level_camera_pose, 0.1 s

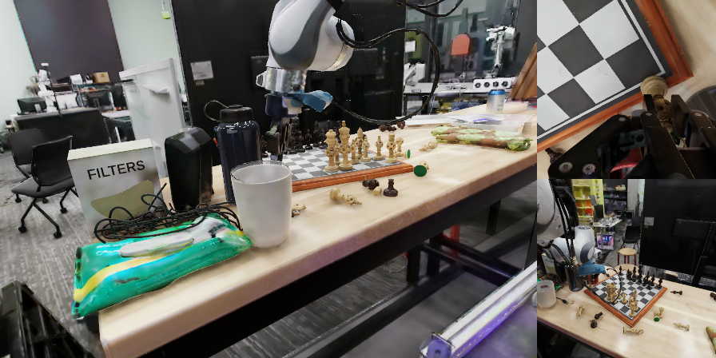R 3 198 700, -16 99 5, -31 0 -95, 21. Camera 266, -3 32 95, 100 8 0
R501550425484599505469500405021

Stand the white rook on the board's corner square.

R501544425484598506469501405000
